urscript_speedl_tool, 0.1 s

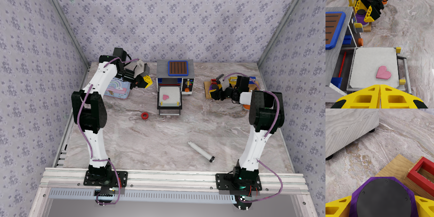R 279 857 659, -59 50 63, 73 0 69, 52. L -80 694 578, 87 50 0, -1 2 -100, 0. Camera 906, -2 85 53, 100 2 0

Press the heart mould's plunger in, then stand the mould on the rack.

speedl(in_tool([0.000, 0.000, 0.000, 0.00, 0.00, 0.00]), a=5) # right
rq_move(146) # right
speedl(in_tool([0.000, 0.000, 0.000, 0.00, 0.00, 0.00]), a=5) # left
rq_move(255) # left
